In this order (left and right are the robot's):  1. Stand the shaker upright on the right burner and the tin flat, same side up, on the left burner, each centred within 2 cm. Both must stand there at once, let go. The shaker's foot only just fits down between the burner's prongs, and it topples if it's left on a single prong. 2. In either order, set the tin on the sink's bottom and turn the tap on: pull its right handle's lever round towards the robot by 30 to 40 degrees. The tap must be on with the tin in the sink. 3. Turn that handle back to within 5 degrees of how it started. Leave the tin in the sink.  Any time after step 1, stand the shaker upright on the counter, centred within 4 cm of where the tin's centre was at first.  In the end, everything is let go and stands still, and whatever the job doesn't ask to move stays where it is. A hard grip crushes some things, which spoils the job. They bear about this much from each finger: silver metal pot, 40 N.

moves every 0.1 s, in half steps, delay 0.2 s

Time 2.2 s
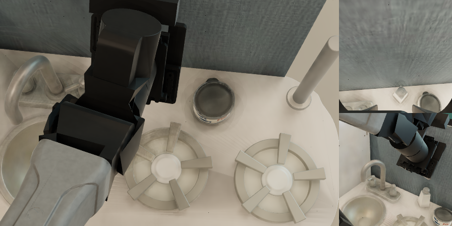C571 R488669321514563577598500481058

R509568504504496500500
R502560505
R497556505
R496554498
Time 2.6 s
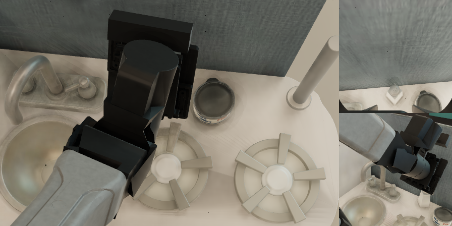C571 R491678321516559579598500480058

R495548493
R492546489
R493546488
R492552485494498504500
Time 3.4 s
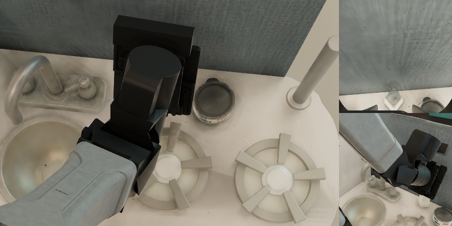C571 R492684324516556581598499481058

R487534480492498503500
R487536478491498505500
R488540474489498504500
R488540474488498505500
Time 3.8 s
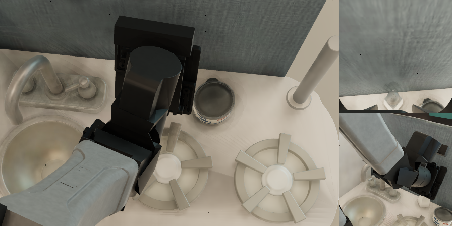C571 R493685325516555582598499481058

R487536476488498505500
R492522485494498504500
R495510493
R496506496
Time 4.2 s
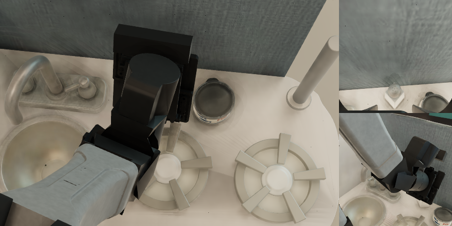C571 R492689323515558580598500481058

hold
hold
hold
R504510515
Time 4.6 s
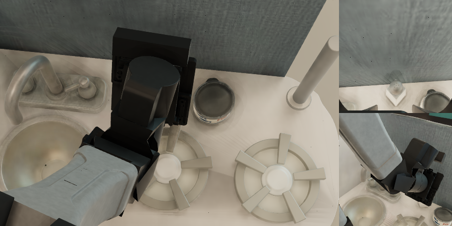C571 R491690322514559580598500482058

R508520529500498500500
R508518529
R514502540506498496500
R518480554514498494500
R520478559514498494500
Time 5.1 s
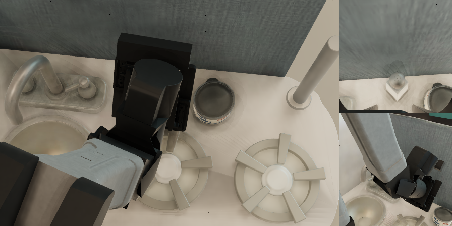C571 R490697321512564576598502482058

R519476556514498494500
R516474548512498495500
R514476545512498495500
R512480544512498495500
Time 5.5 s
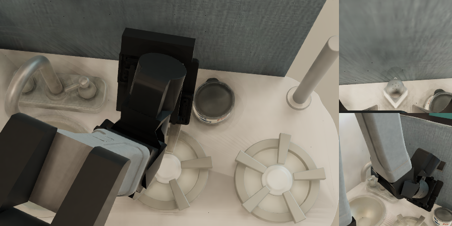C571 R492698324512563576599502483058

R512484544509498495500
R512484544509498495500
R511478541511498496500
R508476538512498495500
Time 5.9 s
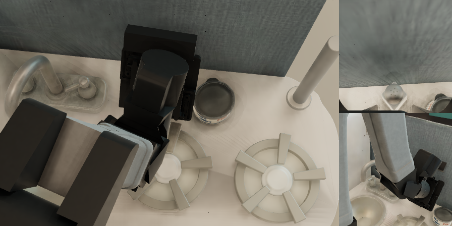C571 R493700326512563577599501483058

R508476533511498496500
R507476530509498495500
R505478529508498497500
R506478528508498497500
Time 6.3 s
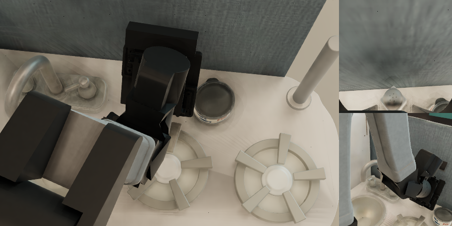C571 R493699327512562577599501483058

R505482525506498496500
R502488514
R499496506
hold
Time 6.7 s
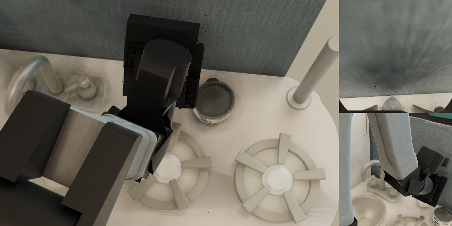C571 R494697331513559579599500484058

hold
hold
R501502498500500500460
R501502498500500500460
R501502498500502500460
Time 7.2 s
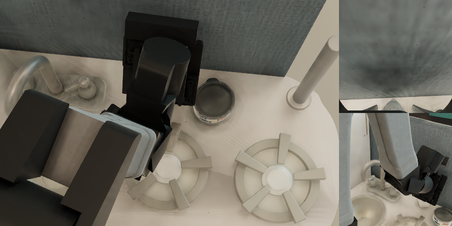C571 R494697331512559580599500485052

R501502498500502500463
R501500498500502500463
R501502498500502500463
R500478491
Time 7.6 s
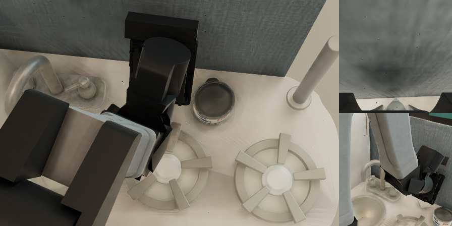C571 R494697331512559580599500485039

R499454484
R502420465
R507396454499504502490
R526418439494514504490
R545456426485524508490
R541494427479524512490
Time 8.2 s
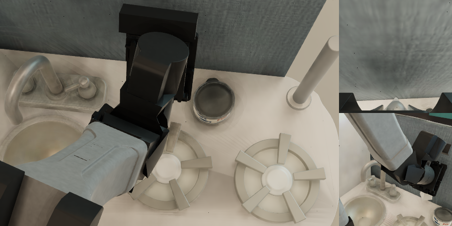C571 R495683329515554583599499483039

R544514421475528514490
R550508426480530513490
R550498440487528509490
R557488443490532506490
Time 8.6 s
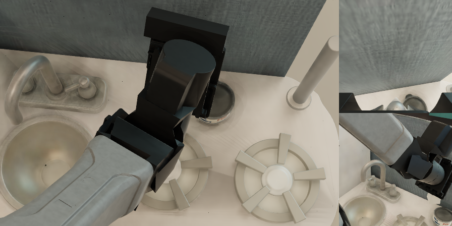C571 R503680320523560577596501471039

R560484443490534506490
R553484448493532505490
R560484443491536505490
R561486441491536505490
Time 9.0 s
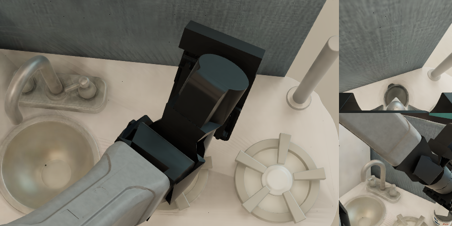C571 R512680313532565569590502457039

R553486446493534505490
R560490443491536505490
R561498441489536508490
R553504443489532508490
